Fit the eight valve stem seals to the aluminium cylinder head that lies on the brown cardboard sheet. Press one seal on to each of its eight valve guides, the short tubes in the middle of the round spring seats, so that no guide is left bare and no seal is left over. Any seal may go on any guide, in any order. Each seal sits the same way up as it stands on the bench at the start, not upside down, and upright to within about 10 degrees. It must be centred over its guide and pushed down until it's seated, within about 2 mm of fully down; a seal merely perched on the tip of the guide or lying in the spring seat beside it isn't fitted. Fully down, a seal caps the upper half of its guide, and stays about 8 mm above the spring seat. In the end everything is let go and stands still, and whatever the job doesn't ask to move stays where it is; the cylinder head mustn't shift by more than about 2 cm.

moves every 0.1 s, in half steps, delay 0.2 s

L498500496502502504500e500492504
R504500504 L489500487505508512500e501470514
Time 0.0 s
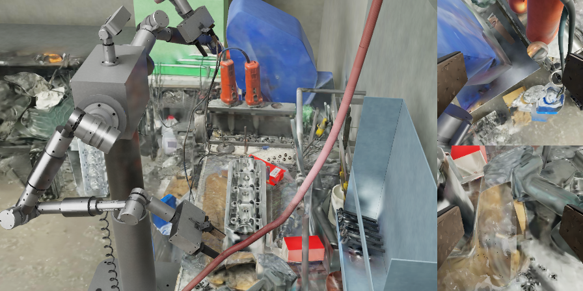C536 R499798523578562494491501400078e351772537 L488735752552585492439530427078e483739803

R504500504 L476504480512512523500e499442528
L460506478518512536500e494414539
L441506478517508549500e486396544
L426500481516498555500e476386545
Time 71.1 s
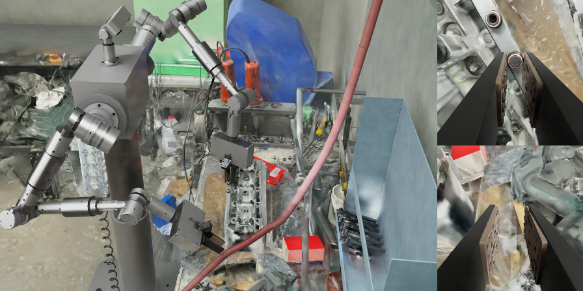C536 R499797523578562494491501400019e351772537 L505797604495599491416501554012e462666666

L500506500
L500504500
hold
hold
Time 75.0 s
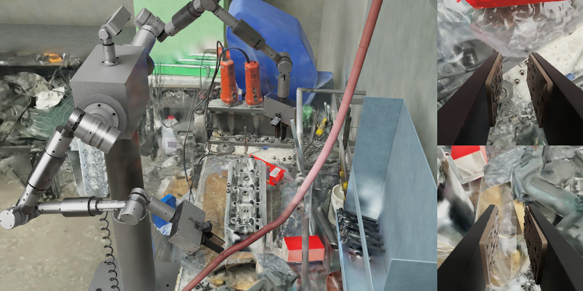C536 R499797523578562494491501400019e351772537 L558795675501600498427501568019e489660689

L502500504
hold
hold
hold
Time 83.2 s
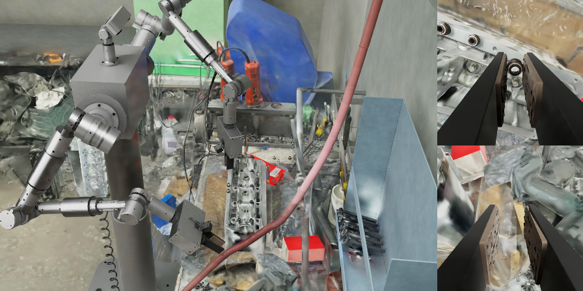C536 R499797523578562494491501400019e351772537 L505789615499600499471501596012e454658667

L496524498
L498518500
L498518500
L498524500
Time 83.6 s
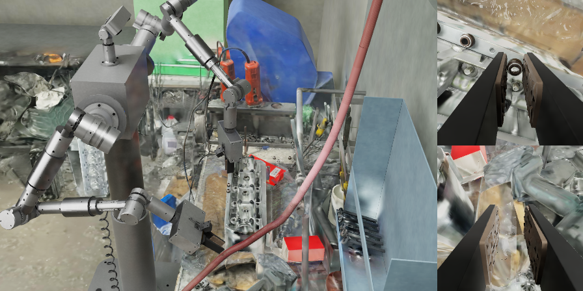C536 R499797523578562494491501400019e351772537 L506793615500600499470501596012e455660666

L498516500
L500510500
L500514500
L500514502
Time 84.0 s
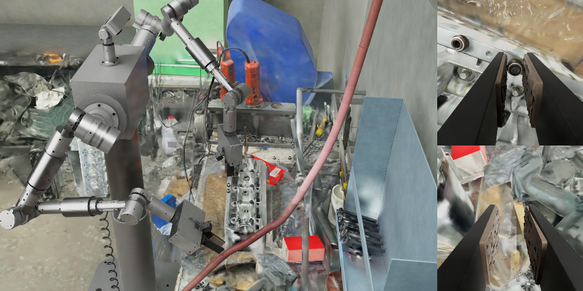C536 R499797523578562494491501400019e351772537 L505796615500600499470501595012e456662665

L502510502
L502506500
L500504500
hold
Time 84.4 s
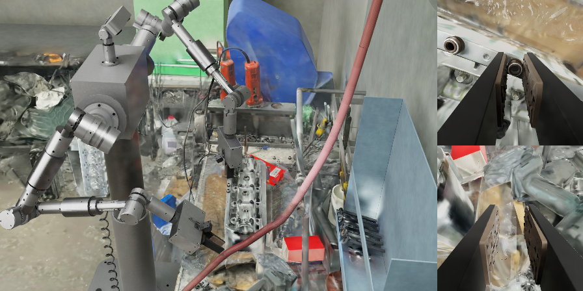C536 R499797523578562494491501400019e351772537 L505799615500600499470501596012e457663664

hold
L500502500500500500514
L500500500500500500507
hold
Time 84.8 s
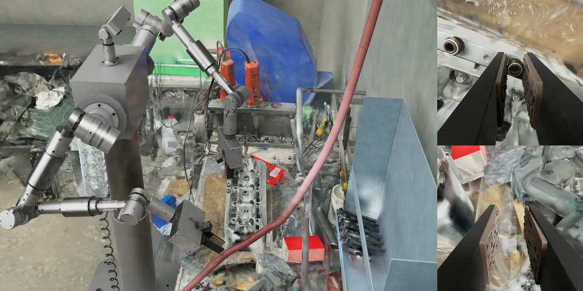C536 R499797523578562494491501400019e351772537 L505799615500600499470501596016e457664664

hold
hold
hold
hold
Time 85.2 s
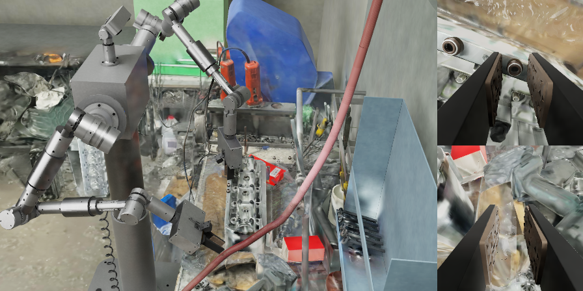C536 R499797523578562494491501400019e351772537 L505799615500600499470501596019e457663664

L498494502
L496486502
L498482500
L502480500
L502480500
L500478500
L500476500
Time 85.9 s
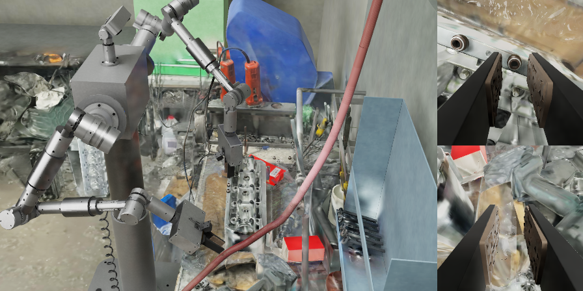C536 R499797523578562494491501400019e351772537 L506796615500600499470501596019e456662665

L500476500
L502478500
L504478502
L502486502
